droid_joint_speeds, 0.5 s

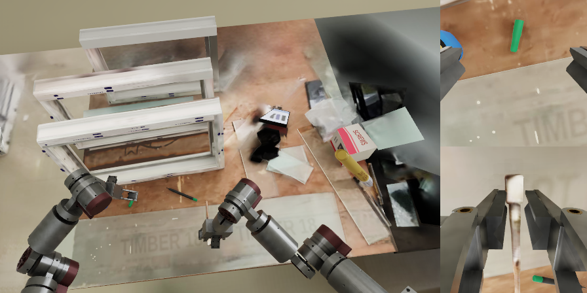R joints 160 -105 -107 -51 22 106 -130, 369 -5 50, 8 19 -98, 6 98 20, 16. L joints 21 80 -51 -70 -41 108 -39, 530 287 117, 23 -4 -97, -21 -98 -1, 81. Camera 68 -41 1226, 49 -3 -87, -11 -99 -2

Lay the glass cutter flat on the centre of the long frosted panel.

[0.00, -0.12, -0.15, 0.10, 0.13, -0.12, -0.13, 1.00, 0.00, 0.00, 0.00, 0.00, 0.00, 0.00, 0.00, 0.00]
